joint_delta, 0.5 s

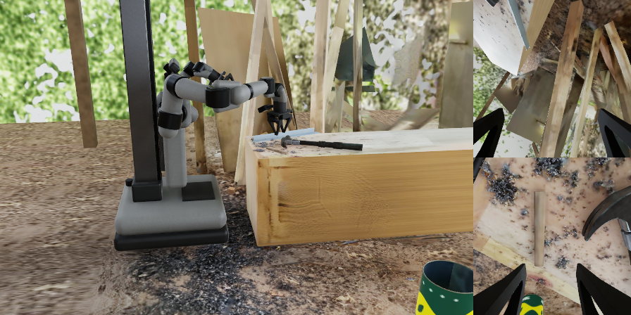R joints -79 53 -60 -110 -4 9 -90, 441 -114 504, 4 -1 -100, 79 62 2, 47. L joints 46 69 127 -141 28 -38 -85, 278 251 622, 79 -5 -61, -30 84 -45, 89. Camera 10 -1809 1018, 13 93 -34, 99 -14 0

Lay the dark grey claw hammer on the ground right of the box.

R491292555742343234512508
